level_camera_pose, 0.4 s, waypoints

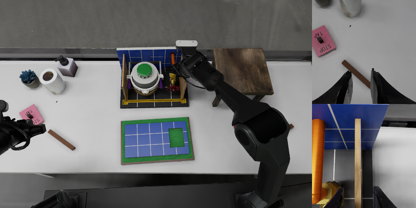R 110 721 476, -2 86 52, 100 1 2, 26. L -358 567 200, -9 80 59, 99 1 14, 20. Camera 849, 0 91 42, 100 0 0
R527680369498586552600501502026 L411642300491580559599501514020

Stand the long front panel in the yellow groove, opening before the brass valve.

R528669355498588547600501503027 L411642300491580559599501514021
